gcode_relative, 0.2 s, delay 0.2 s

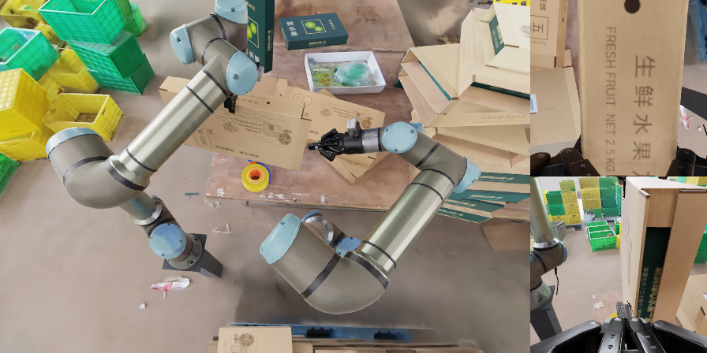R 323 -163 680, 16 87 -47, 98 -20 -4, 1. L 434 114 751, 1 7 -100, -98 19 0, 73. Camera -170 -31 1363, 47 3 -88, 7 -100 0

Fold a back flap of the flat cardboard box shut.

T1 G91 G1 X5.5 Y12.6 Z0.2 A0.0 B0.0 C0.0 S0.0
T2 G91 G1 X0.0 Y0.0 Z0.0 A0.0 B0.0 C0.0 S34.5
